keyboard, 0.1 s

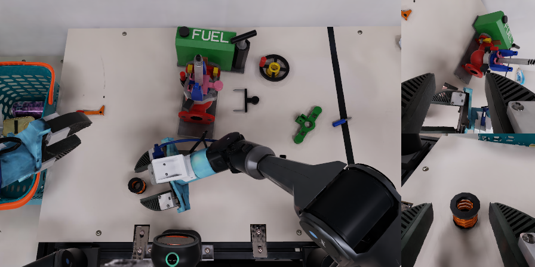R -137 660 71, -84 50 -22, -26 -1 97, 62. L -234 501 152, 48 63 61, 57 -75 33, 57. Camera 709, -1 96 28, 100 1 0

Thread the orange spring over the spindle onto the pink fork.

R> a3 f2 s1
